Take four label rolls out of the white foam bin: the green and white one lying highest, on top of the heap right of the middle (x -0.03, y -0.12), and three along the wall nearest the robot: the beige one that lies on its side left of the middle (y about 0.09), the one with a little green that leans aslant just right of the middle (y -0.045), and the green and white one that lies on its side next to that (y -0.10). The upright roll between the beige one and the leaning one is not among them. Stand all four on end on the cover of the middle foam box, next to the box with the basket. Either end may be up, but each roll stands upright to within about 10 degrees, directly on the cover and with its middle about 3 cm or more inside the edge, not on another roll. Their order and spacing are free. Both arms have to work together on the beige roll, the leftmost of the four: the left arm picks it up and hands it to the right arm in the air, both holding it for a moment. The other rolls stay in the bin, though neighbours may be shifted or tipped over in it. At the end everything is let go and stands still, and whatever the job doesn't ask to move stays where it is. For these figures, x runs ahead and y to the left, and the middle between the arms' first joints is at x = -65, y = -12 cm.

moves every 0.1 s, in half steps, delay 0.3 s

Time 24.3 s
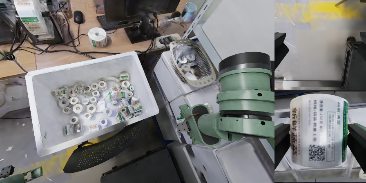C567 R571615261534593511474498597062e609502244 L417662212500600497594501535076e401638170

R582562497506500466490e458538516
R651600497514498441490e426574528
R691604497521488427490e406606533
R699586504524474424490e399630530
R670558513525462433490e405640520
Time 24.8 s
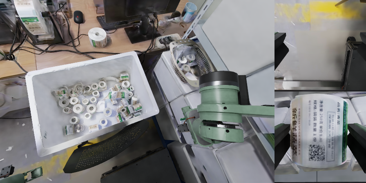C567 R583624261550586514475498597062e603508246 L417662212500600497594501535076e401638170

R627538516520456446490e419636510
R578526514512458464490e442612502
R537518510505472481490e467570498
R512508502500490494490e488528498
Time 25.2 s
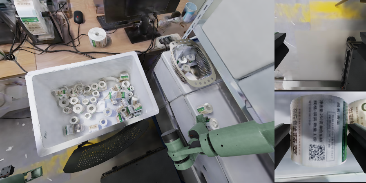C567 R622640263579546541455497589062e584533251 L417662212500600497594501535076e401638170

hold
hold
hold
hold
